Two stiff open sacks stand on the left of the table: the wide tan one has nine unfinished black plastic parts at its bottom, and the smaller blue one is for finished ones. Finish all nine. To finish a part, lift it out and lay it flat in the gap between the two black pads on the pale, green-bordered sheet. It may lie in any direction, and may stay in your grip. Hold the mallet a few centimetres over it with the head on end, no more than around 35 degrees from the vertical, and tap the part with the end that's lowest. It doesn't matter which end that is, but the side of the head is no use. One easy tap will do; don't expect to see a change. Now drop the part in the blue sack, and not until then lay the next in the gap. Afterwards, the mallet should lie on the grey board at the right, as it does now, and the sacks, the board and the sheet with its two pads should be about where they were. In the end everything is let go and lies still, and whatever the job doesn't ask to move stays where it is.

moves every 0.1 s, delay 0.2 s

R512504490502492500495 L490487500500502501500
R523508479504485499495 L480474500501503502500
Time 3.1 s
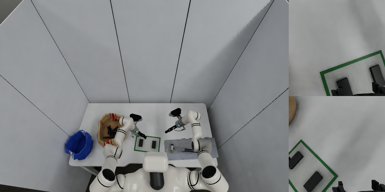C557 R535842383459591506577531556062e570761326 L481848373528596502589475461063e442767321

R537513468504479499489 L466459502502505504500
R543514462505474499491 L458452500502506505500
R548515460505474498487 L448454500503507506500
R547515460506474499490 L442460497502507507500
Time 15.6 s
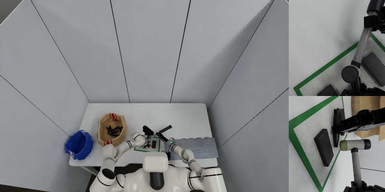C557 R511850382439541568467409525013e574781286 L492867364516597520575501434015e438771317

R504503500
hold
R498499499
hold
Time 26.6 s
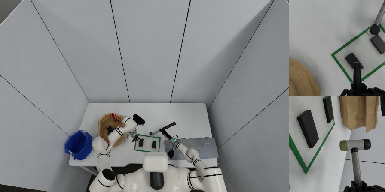C557 R519844386441535572471407521013e583780287 L471835364503600504575501434015e429759326

L544549497
L531545497
L519540497
R490500497499498500490 L508527499
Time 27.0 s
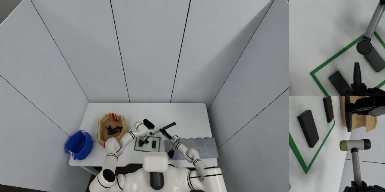C557 R519844386441535572471407521013e583780287 L489857363504600504575500433015e447764324

R480501494498497501490 L505515499
R473500492499497501490 L503510500
R472501491499497501490 L502509499
R481501494 L502505500
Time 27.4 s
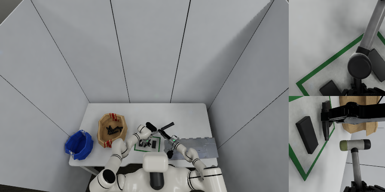C557 R513845384438536570471407522013e582780288 L490866363503600504574500433015e454764323

R493500499 L502501499e500496503
Le499497503
hold
hold
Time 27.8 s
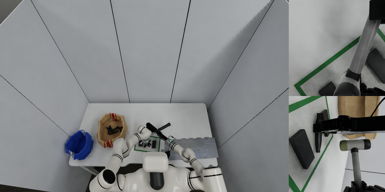C557 R509845383437536569471407522013e579780289 L491867363503600504574501433015e455763323

L500501500
L500502500
hold
hold
hold
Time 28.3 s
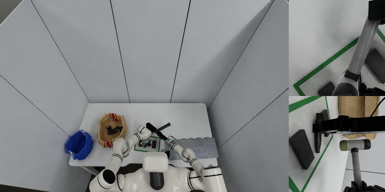C557 R508845383437536569471407522013e579780289 L491867362504600504574500433015e455763324

hold
R506521492496501495490
R512542484493503489490
R502510493498501497490
R487467506505499509490
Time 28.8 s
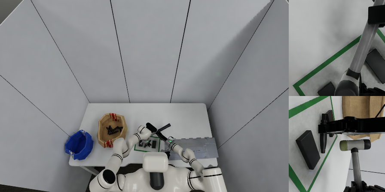C557 R510850381440541568466409525013e579780288 L491867362504600504574500433015e455763324

R489470507505498508490
R499492502
R503501500
hold
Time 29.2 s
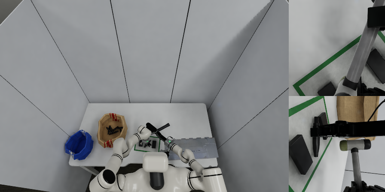C557 R507845382437536569471407522013e579781287 L491867362504600504574500433015e455763324

hold
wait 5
R507499502501501500490 L497485500
R514498504501502499490 L494469500
R524498507501503499490 L480452502
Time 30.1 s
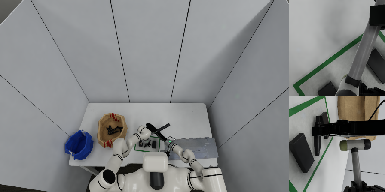C557 R508845382437536569471407522013e579780287 L491866362504600504575500433015e454763324

R531497509502504499490 L469443500
R522499506501503499490 L461440500
R509503501 L458441500
L453446498
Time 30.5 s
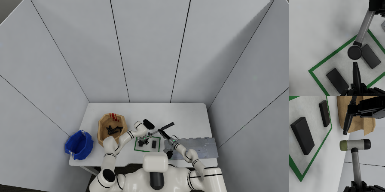C557 R517843385440535572471407522013e582780286 L484846361504600503574499433015e439761326

L448450497501500502500
L439462495502500503500
L434471495502501503500
L429483493502500504500
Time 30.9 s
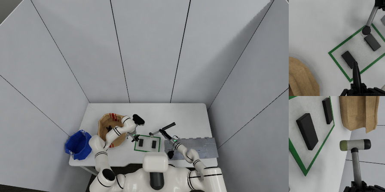C557 R518844385441536572470407522013e583780286 L466825360504600504574500432015e421754326

L427491493502500504500
L426497491502500504500
L427499493502499504500
L428500491502500504500
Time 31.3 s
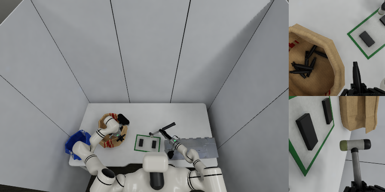C557 R518843385441536572471407522013e583780286 L438818359500600508572506430015e403749317

L428500491502500503500
Re504498504 L427500490502499503500
Re504498504 L427500491502499504500
R504501501 L428500490502499504500
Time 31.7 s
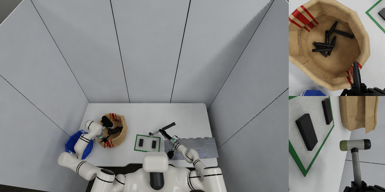C557 R517843384440535572471407521013e583780286 L406818357495599512569512429015e389744301

R504501501 L428500491502499503500
R503501500 L429502491502499503500
R502501500 L430503491502499503500
R502501500 L444517493502499502500
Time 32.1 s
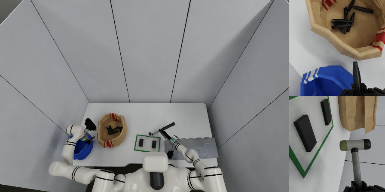C557 R517843385441535572471407522013e584779287 L380818355492598515567517428015e384740292

R502501500 L457531496
L481524497500499500514
L497508501500499500512
L502500505501500500508
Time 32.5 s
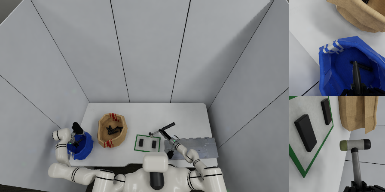C557 R517843385441535572471407522013e584779287 L358826353489598517567520428017e384741291

L501500502
hold
hold
hold
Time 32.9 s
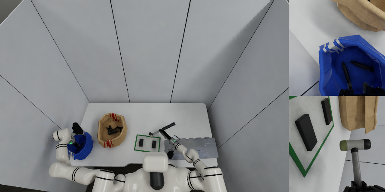C557 R517843385441536572471407522013e584779287 L358827354488598517567520429026e384741291

hold
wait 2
L511489507
L521479513
L538477525501507502500
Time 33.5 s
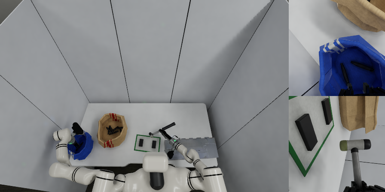C557 R518843385441536572471407522013e584779287 L359826354489598517567520429026e384741292

L550481532501511503500
L558495537502516503500
L559507538503519504500
L561513537503520504500
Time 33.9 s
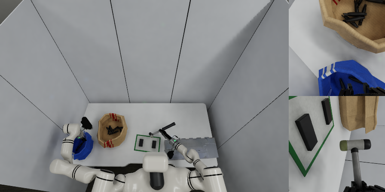C557 R518843385441536572471407522013e584779287 L378819365487597520557524421026e386741297

L562512539504521504500
L561514539503519503500
L561516538503518503500
L555528536503515503500
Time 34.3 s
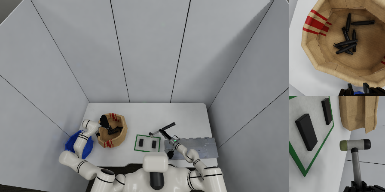C557 R518843385441536572471407522013e584779287 L400825377487596526535529411026e393746306

L550539532502512502500
L541551525500507501500
L536557522
L521535511
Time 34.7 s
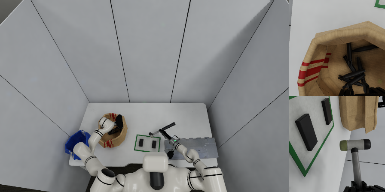C557 R518843385441536572471407522013e584779287 L420838390489594532516533407026e406753317

L511510503
L501499502
hold
hold
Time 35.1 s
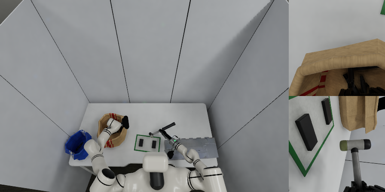C557 R518843385441536572471407522013e584779287 L428850393490594532514533407026e416758321

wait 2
L497500501502490496500
L495500501504480493500
L492502498505474491500
L493502497506471489500
L492503496506470489500
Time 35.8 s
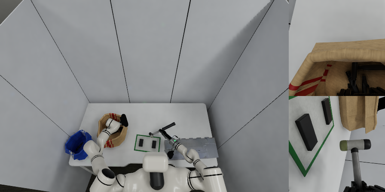C557 R518843385441536572471407522013e584779287 L426849394490594534541535416026e415760319

L493503497506470489500
L494503497506470489500
L494503497505470489500
L494504497505470489500
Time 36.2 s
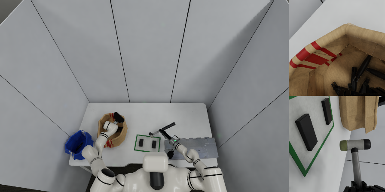C557 R518843385441536572471407522013e584779287 L422849394489592537576532443026e414763315

L495503497505470489500
L495503496505470489500
L495503496506470489500
L494504496506470489500
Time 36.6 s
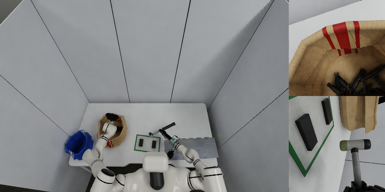C557 R518843385441536572471407522013e584779287 L419850394487591539597519487026e415767311

L494504496505470489500
L494504496505470489500
L495503496505470489500
L498503497502484494500
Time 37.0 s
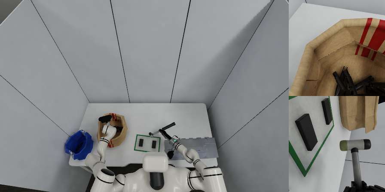C557 R518843385441536572471407522013e584779287 L416850394484590541594501535026e418771308

L501502498
hold
hold
hold
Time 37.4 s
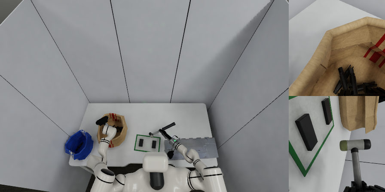C557 R518843385441536572471407522013e584779287 L415851393483590540585493552026e420772308

L495506508501499497500
L489511517501499494500
L487515519501499495500
L490516520501499496500
L496515511
L499512505
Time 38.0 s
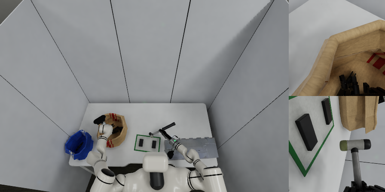C557 R518843385441536572471407522013e584779287 L411858399489591540584486553026e421769313

L506505496
L511500489
L511501483
L509502481
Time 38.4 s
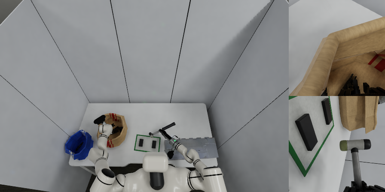C557 R518843385441536572471407522013e584779287 L413860399490591541583486553026e422769314

L506502489500500500485
L501504496500500500485
L499502500500500500490
hold
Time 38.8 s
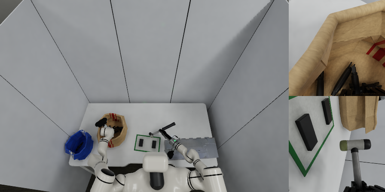C557 R518843385441536572471407522013e584779287 L415860395490591541583486553015e421772309

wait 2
L500501499500500500506
hold
L503488494498505501500
L505475488497510502500
L504470490495520503500
